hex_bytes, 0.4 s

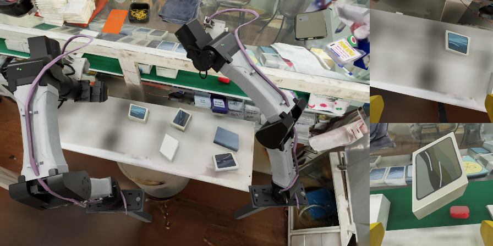R 82 495 567, 21 54 82, 96 5 -28, 86. L -322 529 409, 0 89 46, 100 0 0, 94. Camera 849, -1 87 50, 100 1 0

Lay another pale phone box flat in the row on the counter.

6117546C88317BC84A155800800800800800800000
